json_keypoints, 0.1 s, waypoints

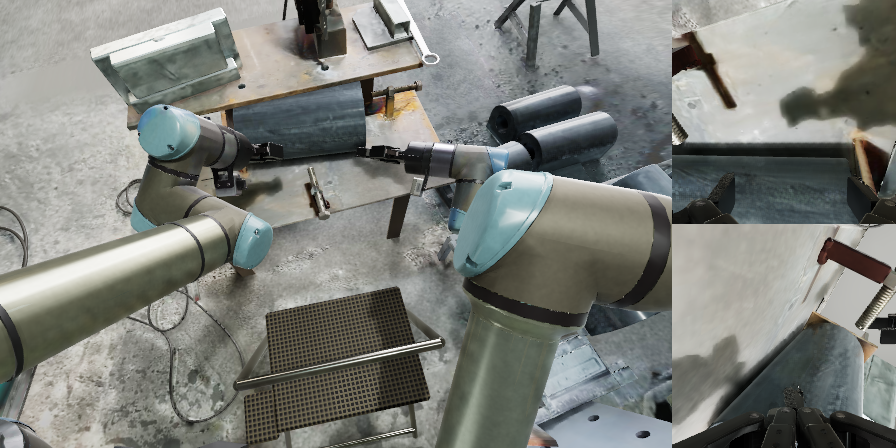R 740 -33 57, 23 95 -20, -48 29 83, 0. L 667 194 113, 51 -11 -85, -4 99 -16, 87. Camera 206 -56 730, 44 9 -89, 9 -99 -5
{"right": {"points": [711.9, -147.3, 80.9, 744.6, -35.8, 49.0, 735.0, -30.1, 65.6]}, "left": {"points": [605.2, 208.1, 214.9, 664.5, 247.2, 104.3, 669.1, 141.5, 121.4]}}

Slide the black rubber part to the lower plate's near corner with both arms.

{"right": {"points": [715.4, -148.6, 80.4, 747.9, -36.9, 49.2, 738.4, -31.3, 65.9]}, "left": {"points": [605.3, 207.8, 214.9, 664.8, 247.8, 104.6, 670.0, 141.6, 121.5]}}
